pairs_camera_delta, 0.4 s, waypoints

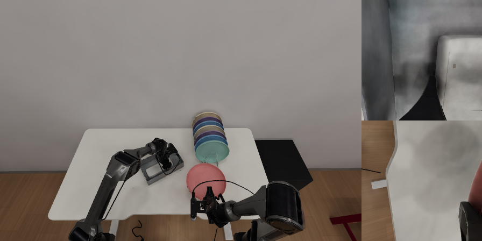R 125 376 820, 0 24 97, -1 -97 24, 4. L -98 268 1073, 4 66 75, 54 62 -57, 58. Camera 1005, 0 -66 -75

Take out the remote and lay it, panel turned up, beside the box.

R: position x=+0 y=+0 z=+0 rotation rx=+0.0 ry=+0.1 rz=+0.0 grip=-4 | L: position x=+0 y=-3 z=-4 rotation rx=+0.1 ry=+0.0 rz=+0.1 grip=-6
